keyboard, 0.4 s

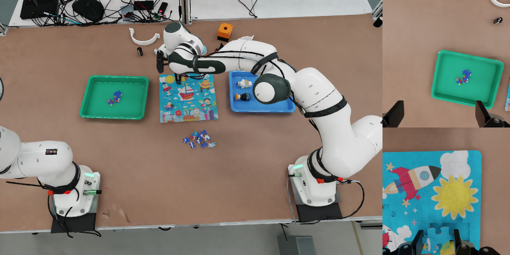R -82 1049 762, 0 100 -1, -6 1 100, 41. L -513 570 743, -4 100 0, 99 4 14, 90. Camera 1076, -1 91 41, 100 1 0

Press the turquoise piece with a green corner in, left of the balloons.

R> f7 e2 x10
